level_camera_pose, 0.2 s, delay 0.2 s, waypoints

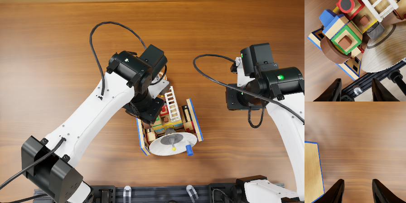R 240 711 232, -2 99 17, 100 1 0, 32. L -13 719 184, 19 96 -19, 83 -26 -50, 34. Camera 903, 0 95 31, 100 0 0
R560678308498599517600501500032 L497680296519596481583474450034

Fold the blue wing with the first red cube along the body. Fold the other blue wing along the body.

R538681304513599495598488516029 L492682292520597484596478483031
